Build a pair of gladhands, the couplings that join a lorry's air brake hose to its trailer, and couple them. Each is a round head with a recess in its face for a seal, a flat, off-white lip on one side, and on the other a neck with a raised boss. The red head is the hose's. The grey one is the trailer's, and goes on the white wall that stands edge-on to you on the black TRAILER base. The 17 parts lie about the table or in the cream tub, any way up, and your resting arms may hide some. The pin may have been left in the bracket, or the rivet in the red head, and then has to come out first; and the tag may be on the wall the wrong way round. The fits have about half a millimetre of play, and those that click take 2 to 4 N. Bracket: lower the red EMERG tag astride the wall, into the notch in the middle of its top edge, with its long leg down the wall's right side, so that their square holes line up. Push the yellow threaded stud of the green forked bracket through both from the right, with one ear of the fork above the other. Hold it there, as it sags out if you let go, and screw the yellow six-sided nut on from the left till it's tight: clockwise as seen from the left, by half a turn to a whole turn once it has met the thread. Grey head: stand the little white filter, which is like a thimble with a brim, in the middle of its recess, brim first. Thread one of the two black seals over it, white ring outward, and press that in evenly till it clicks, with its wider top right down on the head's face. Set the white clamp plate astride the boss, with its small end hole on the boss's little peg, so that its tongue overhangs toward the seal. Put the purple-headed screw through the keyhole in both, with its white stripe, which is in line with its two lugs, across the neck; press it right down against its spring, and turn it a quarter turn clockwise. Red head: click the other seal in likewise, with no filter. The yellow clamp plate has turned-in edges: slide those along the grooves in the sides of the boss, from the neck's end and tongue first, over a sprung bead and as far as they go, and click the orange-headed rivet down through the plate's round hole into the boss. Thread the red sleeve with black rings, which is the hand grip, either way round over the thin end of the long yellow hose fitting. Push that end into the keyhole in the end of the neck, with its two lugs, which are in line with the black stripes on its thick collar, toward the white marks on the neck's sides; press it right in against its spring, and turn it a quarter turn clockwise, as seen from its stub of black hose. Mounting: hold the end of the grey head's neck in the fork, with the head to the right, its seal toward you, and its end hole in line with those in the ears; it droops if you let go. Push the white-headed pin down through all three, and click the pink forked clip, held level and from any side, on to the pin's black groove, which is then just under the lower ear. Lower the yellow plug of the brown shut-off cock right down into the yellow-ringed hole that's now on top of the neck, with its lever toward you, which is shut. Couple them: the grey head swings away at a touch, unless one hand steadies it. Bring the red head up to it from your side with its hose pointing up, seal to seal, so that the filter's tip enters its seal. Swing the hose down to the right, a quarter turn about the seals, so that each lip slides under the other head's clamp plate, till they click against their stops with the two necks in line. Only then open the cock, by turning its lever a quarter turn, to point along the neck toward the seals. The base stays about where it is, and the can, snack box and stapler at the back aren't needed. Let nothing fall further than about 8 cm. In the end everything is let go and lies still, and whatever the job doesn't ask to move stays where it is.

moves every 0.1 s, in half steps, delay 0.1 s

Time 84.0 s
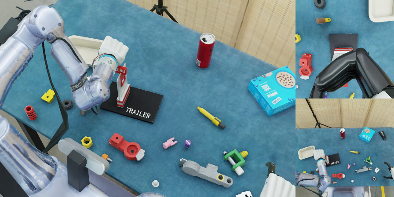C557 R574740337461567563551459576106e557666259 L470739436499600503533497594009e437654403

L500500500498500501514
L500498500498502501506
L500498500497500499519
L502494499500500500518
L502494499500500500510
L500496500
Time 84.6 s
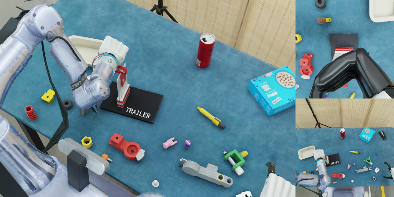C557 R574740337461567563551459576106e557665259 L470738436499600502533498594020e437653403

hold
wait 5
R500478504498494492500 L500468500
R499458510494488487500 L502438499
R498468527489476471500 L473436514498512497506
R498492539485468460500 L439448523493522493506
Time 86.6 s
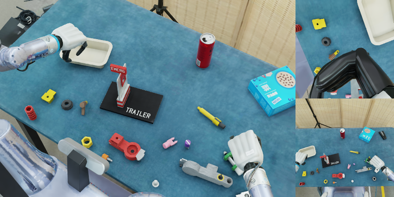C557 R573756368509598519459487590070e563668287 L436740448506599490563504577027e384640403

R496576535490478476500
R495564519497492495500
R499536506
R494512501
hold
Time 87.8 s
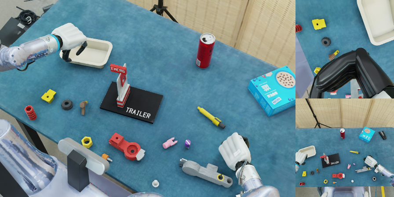C557 R574775375522596515447499585070e558685298 L436739449506599490563504577028e384640403

R498522501
R497512499500500500490
R497506499500500500490
R499502498500500500490
R499502498500500500494
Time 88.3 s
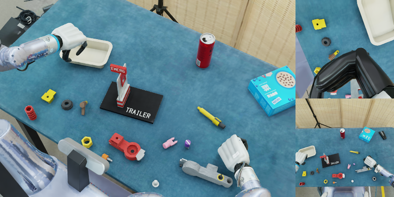C557 R574779375522596515447499585058e556690299 L436739449506599490563504577028e384640403

R500500500500500500460
R500500500500500500460
R500500500500500500460
R500500500500500500460
R500500500500500500460
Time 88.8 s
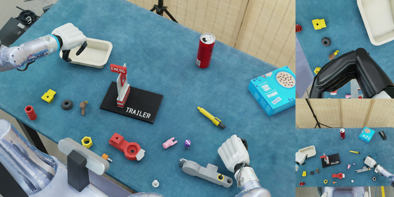C557 R574779375522596515447499585051e556689299 L436739449506599490563504577028e384640403

hold
R500470500
R500442500
R538426519500506488490
R568432534498510478490
R586446548495514473490
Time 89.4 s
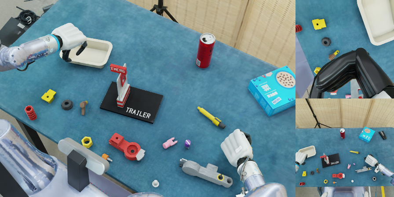C557 R577769377527595513448503586051e560679299 L436739449506599490563504577028e384640403

R595458554492516468490
R591464559484516463490
R586464560478516460490
R538472554466508464490
R498482546456504471490
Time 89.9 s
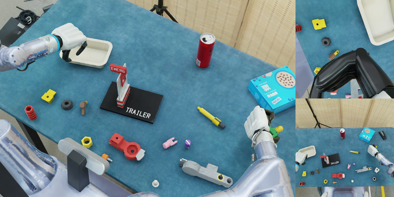C557 R599759390558581494465531588051e559670308 L436739449506599490563504577028e384639402

R436496537453492484490 L502482496492496498500
R399504527453484496490 L502462492482492497500
R384504517459476502490 L513462483465484493500
R384502513466474507490 L518474472453478492500
R376506504472476515490 L521488466447478490500
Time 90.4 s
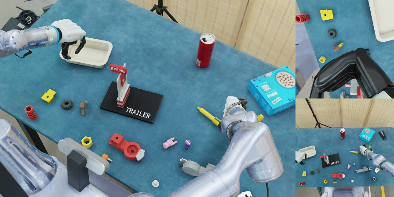C557 R581758397570567475460566563051e553662322 L437734446511595472556518581028e387629399

R377502503475472513490 L523496460447476490500
R377496503479472515490 L527504455447476490505
R376494501482472516490 L528508454447476490505
R377490498484472517490 L526514451445476491506
R379488497484470517490 L525516449445478491506
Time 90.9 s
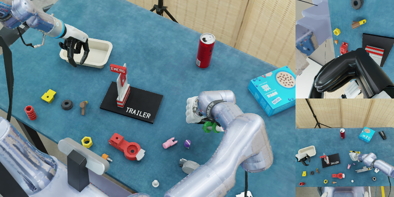C557 R550758397568570478439570537051e550661327 L443735435530570435541552575029e403622398

R379486495488470519490 L524520448446480493507
R379482495491470520490 L525522445446478493506
R382478491491468520490 L526524444445478491507
R381476489491468520490 L524524443447478490506
R382474484494470520490 L525524442447478490507
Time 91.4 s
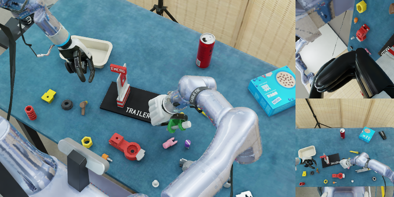C557 R520754396560579489422561510051e546661331 L450739422551529419532581550034e414634404

R382470484496470524490 L528524443445478491506
R385464481496468524490 L532522441444478490507
R386462479498470523490 L532522441446478489507
R389458477499470524490 L533520442446476489506
R389456472500468526490 L535516443446476489500
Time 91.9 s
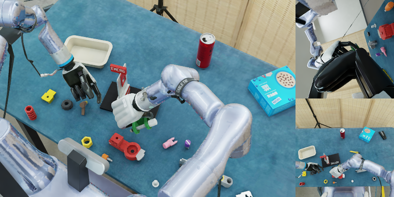C557 R491746391545589502412545485051e542663334 L458745408570486430532594513039e414656410

R413466481501478521490 L542510442446476489500
R436478488501486513490 L546506441446476489500
R466490495500492507490 L547494450467488492500
R485496498 L545486458491498496500
L531486481
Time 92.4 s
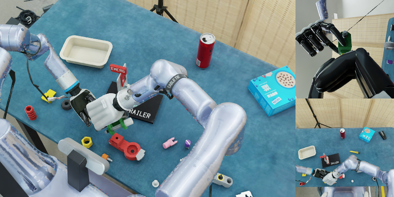C557 R475740387532594507410533471051e540665337 L468746394578458453538591483039e412674409

L511494495
hold
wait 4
L512496493
L523492488
L525488487499502498500
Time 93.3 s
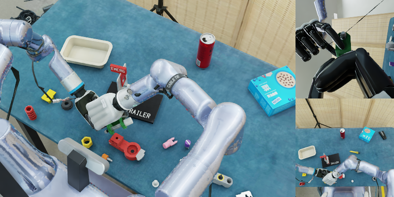C557 R474740388532594507410533471051e539665337 L472744392578458453539591483040e414670410

L521490489
L518492491
L516492492
L511494495499500498494
L505496497499500498494
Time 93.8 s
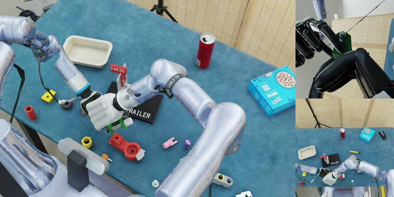C557 R475740387532594507410533471051e539665337 L477742390577457453539590482040e417668410

L503498498500500500490
L503498498500500500492
L502500499500500500468
L501502497500500500471
L502502499500500500475
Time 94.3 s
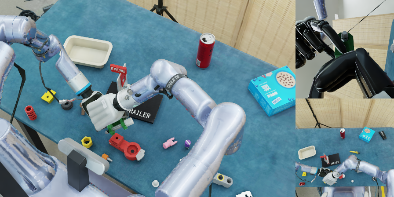C557 R475740387533594507410533471051e539665337 L477742389577457453540590482031e417667410

L500502500500500500475
L500502500500500500475
hold
hold
R498498501500500500514
R498498501500500500506
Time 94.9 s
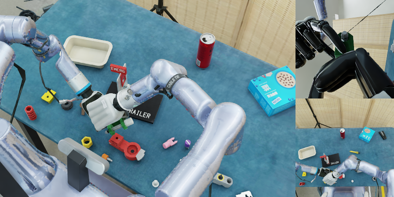C557 R475740387533594507410533471051e539665337 L477742389577457453540590482031e417667410

R498498501500500500519
R498498501500500500517
R502500499501500497509
R512510493500498496505
R509506495499498498505
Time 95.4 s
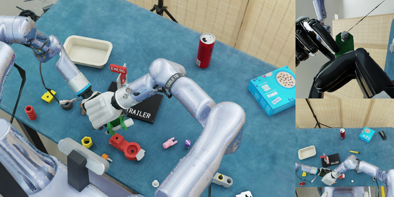C557 R473739388531595508410532472060e539665337 L477742389577457453539590482030e417668410

R507504496499500498505
R503504501
R502502499
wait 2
R497470499
R494440499
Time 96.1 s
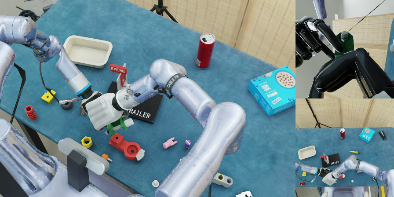C557 R474739387533594507410533471060e540664337 L477742389577457453540590482030e417666410

R496422498512486493500 L508480498508492502490
R505424492522472486500 L515462498515484505490
R515444491531462481500 L537468496525472510490
R524464490536458478500 L552488494534464514490
R528482485535458476500 L560498491537460517490
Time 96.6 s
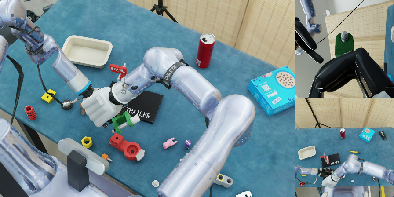C557 R476723386538587531422548460060e542653334 L483737389585467459537593502030e412653410

R533488485536458478500 L553516475526470515490
R521494492520476487500 L532506492519474512490
R524498493520478487500 L524502501516474511490
R529498489531464481500 L526500512524476509490
R541506482535458476496 L517500504517490504490e498548497
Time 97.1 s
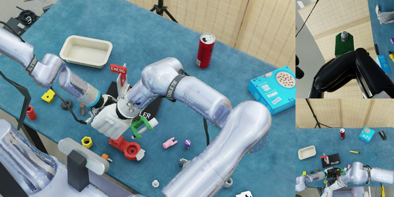C557 R482721382535569564446570454060e547648328 L494738387596484476523593530030e392663409

R542508484536458478500 L504500495e506506501
R543514483534460479500
R543516483534460479500 L498502497
R545518482536460478493
R545520482536460478493
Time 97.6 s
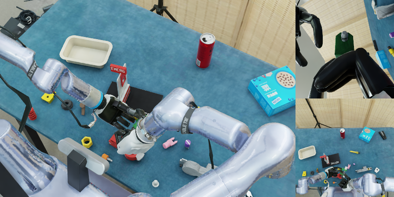C557 R492724377514537592479592466060e555648315 L495738387596485478522591534030e392668409

R543524483536460478494
R542526484536460478500
R540528485534460479500
R541530486534462479500
R538530489534462479500
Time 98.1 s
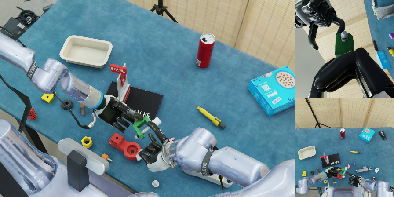C557 R502731373479506598507600496053e562653298 L495738387596485478522591534030e392668409

R531532490534460479500
R526532500534462479500
R519532507535462481500
R498520523523474488500
R484510536510490496500
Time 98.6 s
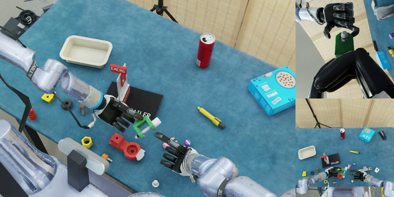C557 R508739373445485582522593531053e564659288 L495738387596486478522591534030e392668409

R481500526504494500500
R495500510
hold
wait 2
R496498512
R489498521497502499500
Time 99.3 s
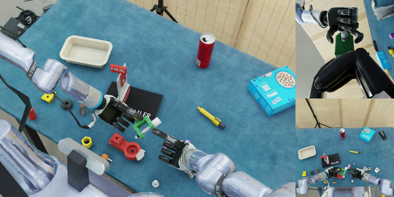C557 R506740377442483580521591534053e564662292 L495738387596486478522591534030e392668409

R486496523
R485496521
R490498518
R491498515
R495498510500502500488
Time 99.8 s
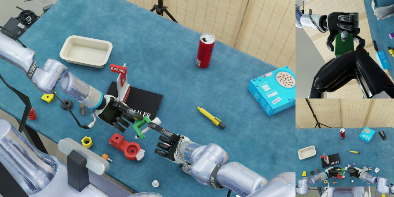C557 R503739381442485580522592533053e563663297 L495738387596486478522591534030e392668409

R496498505500500500488
R496500500500500500489
R497500499500500500493
R498500501500500500468
R502500499500500500471
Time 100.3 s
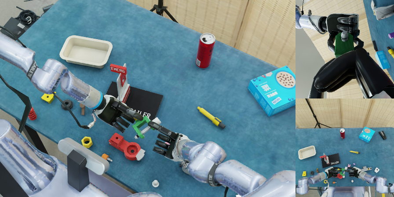C557 R502739383443484581522592533032e563664298 L495739387596486478521591534030e392668409

R502500499500500500474
R502500499500500500474
R500500500500500500474
hold
L500500500499500498514
L498500501499500498507
L498500501500500500520
L498500501500500500517
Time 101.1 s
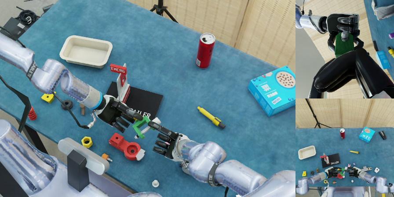C557 R502739382443484581522592533031e563664298 L495738387596485478522591534032e392668409

L498500501500500500510
L497502502500500500505
L497504502
L497504502
L498504501
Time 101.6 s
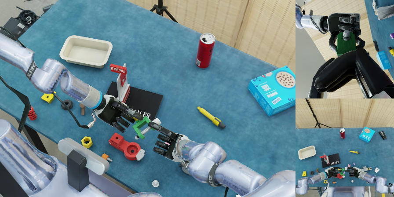C557 R502739382443485581522592533031e563664298 L495738387596485477523591534040e391667409

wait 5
L495490529
L489480558
L486478569486484497500
L485482559469474491500
L482494535458468488500
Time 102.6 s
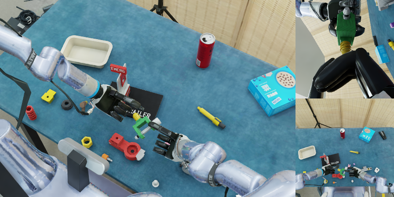C557 R502739382443484581522592533031e563664298 L492736396597482484522593529040e391659409

L482498528455460488500
L480504510452462487500
L478506506452462487500e524486504
L478508502454466486500
L477506498457468484500e482528497
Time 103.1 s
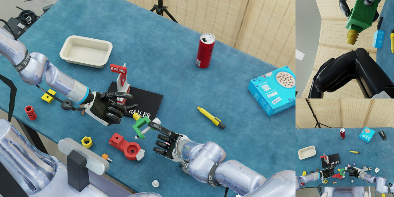C557 R502739382443484581522592533031e563664298 L487736401593474527528596496040e392655409

L476510496454466486500e460546492
L475512494452464487500
L478508490456466485500
L476510491454464486500
L474514492454464486500
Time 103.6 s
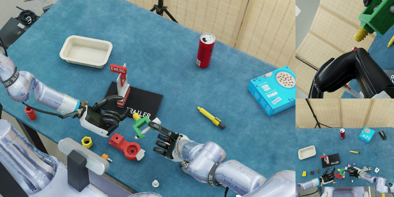C557 R502739382443484581522592533031e563664298 L481739401575483564545584470040e385665407

L473514491451462485500
L472516489452462487500
L473516491454464486500
L473516491454464486500
L472514489454464486500
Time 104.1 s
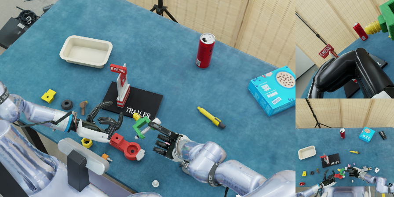C557 R502739382443484581522592533031e563664298 L473744399548509587566561457040e376676401

L472516489451462485500e463540459
L472516489454462486500e464538457
L473514491454462486500
L473516491452462487500
L472518489454464486500
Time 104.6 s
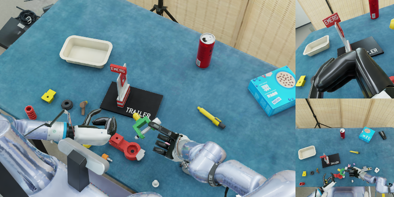C557 R502739382443484581522592533031e563664298 L466749396521544588586534463040e368685391

L472518489454464486500
L473518491454464486500
L473518491454462486500e474518455
L473520491455462488500e474516455
L476520491452462487500
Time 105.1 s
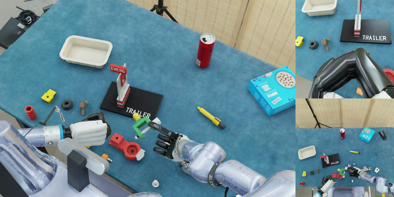C557 R502739382443484581522592533031e563664298 L458754394502576565598511485040e363690382

L476520491454462486500
L475518494456464485500
L475522494454464486500
L476524496455462488500
L479528496455462488500e487504471
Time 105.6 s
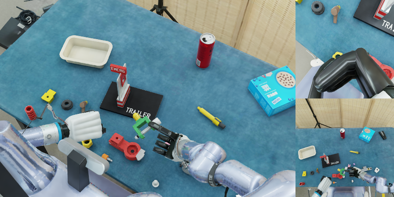C557 R502739382443484581522592533031e563664298 L452761391497597526599499516041e359692374

L481532495455464488500
L486542497472478493500
L490552499492492498500
L496532500
L498510501
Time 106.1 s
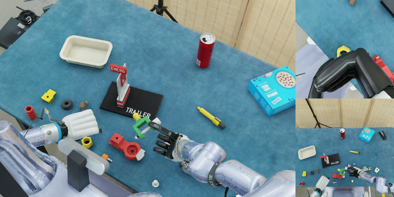C557 R502739382443484581522592533031e563664298 L448771390501600500593499537041e358695369

hold
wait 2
L500514500
L500528500
L500532500500502500500
L502530499
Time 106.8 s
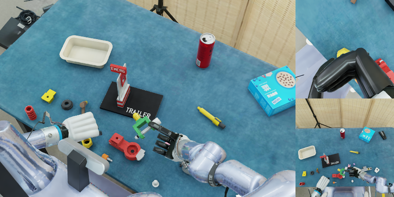C557 R502739382443484581522592533031e563664298 L448775390501600500593499537041e359697369

L500524500
L501520497
L502512499500502500493
L500506500500502500493
L500502500500500500491
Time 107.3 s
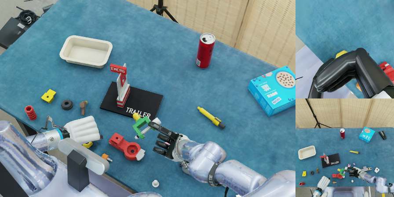C557 R502739382443484581522592533031e563664298 L448780390501600500593499536041e361699369

L500502500500500500492
L500500500500500500468
L498500501500500500471
L500500500500500500474
L500500500500500500474
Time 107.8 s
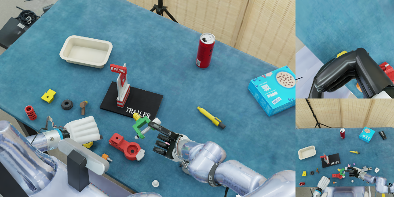C557 R502739382443484581522592533031e562663299 L448780390501600500593499536032e361698369

L500500500500500500474
hold
R501472502498492501490 L500470500
R500442504498484504490 L500438500
R515454521500486500490 L493434507511510507490
R513468532503486505490 L491466508510510508490
R502478522502490511490e518562468 L496492500
R497468530502480518490e515598479 L490478506512512512490
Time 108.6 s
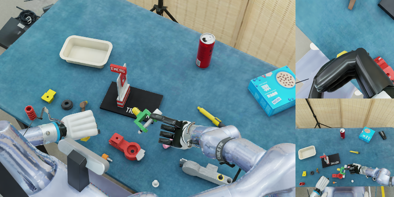C557 R503730386430483569517591539031e560652304 L447770391497600505595501531032e357692371

R501478521502480511490 L491478508513512510490
R502490546518486506490 L488484512517518513490e493482507
R500514561537474491490 L478486521532530525490e493474516
R505520577544484484490 L477480528538534528490
R498524565546492479490 L480480529536534527490
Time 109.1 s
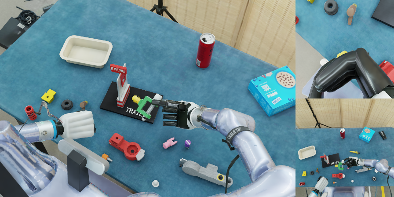C557 R504728398416474548508581558031e560671305 L443765395484594529598513513032e356687375

R499528555548494471490 L483480534537534526490
R503530555547498469490 L487480536537536526490
R500534549546500467490 L490480537537536526490
R497534549546500467490 L491480539539536525490
R491534546545498463490e465564512 L495480538538536524490
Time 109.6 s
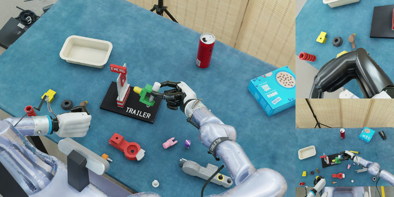C557 R504736412408481535523545586031e555685308 L439760404479572566593536490032e358678383

R489534547545500463490 L498478539539536525490
R488546552549502453490e427604500 L501476539541536524490e507470519
R478542551542504465490e439552535 L503478538540536523490e508472516
R462522549523506488490 L506478541540536523490
R446516534507498493490 L508476540541536524490
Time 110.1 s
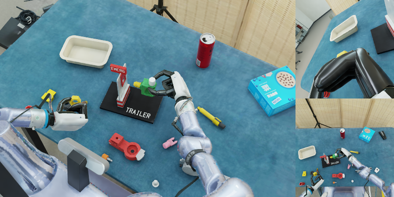C557 R501745425405500531531501595031e542703311 L439754414494539592576561480032e361671390

R464506518 L509478534541536524490
R490502506 L511480533540536523490
L514482531540538523490
L514482531541538521490
Re509488506 L515482528540538520490
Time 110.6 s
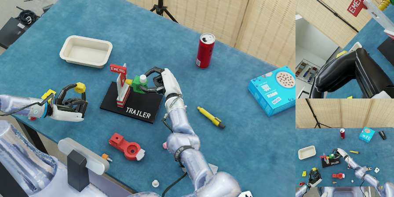C557 R495746428405501530530499595031e537705315 L443748422523503597555582484032e366664395

Re510486508 L517484527541538521490
L519486523541538521490
L518490522540536523490
L518492522540538523490e509488506
L516494523539536521490e508490505
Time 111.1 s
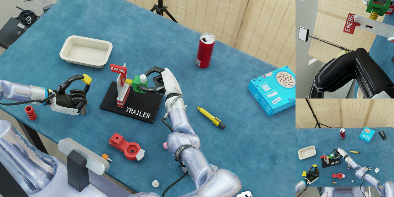C557 R495746428405500530530499595031e538704316 L448744428557477579535594502032e370659399

L517494520543538520490
L518496517541538521490
L516500518540538520490
Re507488507 L513502518540538520490
Re508486509 L514506515541538521490
